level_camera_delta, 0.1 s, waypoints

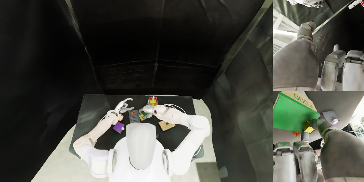R 44 1215 539, -37 92 -12, 51 10 -86, 14, tips -42 -85 196, -40 -106 195, -22 -78 97, -3 -80 91, 16 -85 80. L -47 1143 616, 99 8 13, -13 -1 99, 68, tips -54 59 199, -51 139 199, -25 78 97, -3 80 93, 15 86 83. Camera 1352, -1 83 56, 100 1 0

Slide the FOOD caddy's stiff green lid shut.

R514527482501491495486i500500500 L500499501500500500503t500500500i500500500r500500500
